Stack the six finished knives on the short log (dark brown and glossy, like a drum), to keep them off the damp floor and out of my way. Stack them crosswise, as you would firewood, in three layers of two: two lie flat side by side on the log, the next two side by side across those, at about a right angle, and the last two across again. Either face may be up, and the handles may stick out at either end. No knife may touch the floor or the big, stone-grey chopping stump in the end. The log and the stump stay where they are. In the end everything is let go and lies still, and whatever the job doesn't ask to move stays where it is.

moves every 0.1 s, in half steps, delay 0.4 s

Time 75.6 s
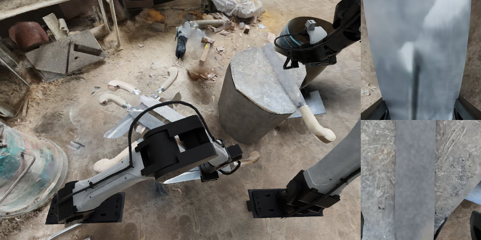C560 R612607373502592540599494509096 L531689293493600501518502402060

L502504501
L502506501
L504506501
L504504501
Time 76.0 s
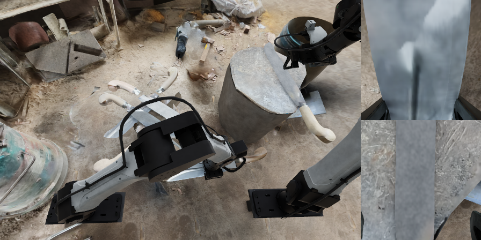C560 R612607373502592540599494509096 L535682294498600502518503402060

R500500500500500500491 L493478490
R500498500500500500491 L483454478
R500500500500500500495 L475436472
L470418468
L471412464
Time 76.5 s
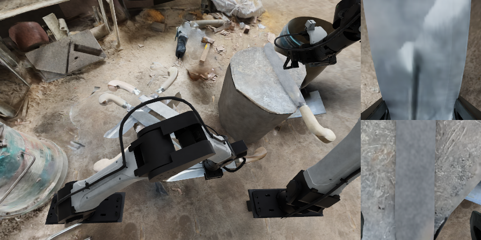C560 R612607373502592540599494509094 L535682294498600502518503402060

L464416460
L466446467
L454452474498496506490
L444452477498496506490
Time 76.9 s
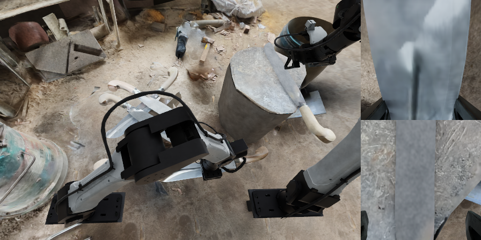C560 R612607373502592540599494509088 L532673292499600503517503401060

L431440478498496508490
L447450482498496506490
L446452499
L438460511
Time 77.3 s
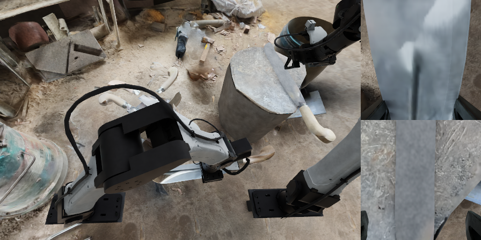C560 R612607373502592540599494509088 L530662289501600503516503401060

L419460514498498506490
L431472513498498506490
L435478523496494505490
L433484530496490505490
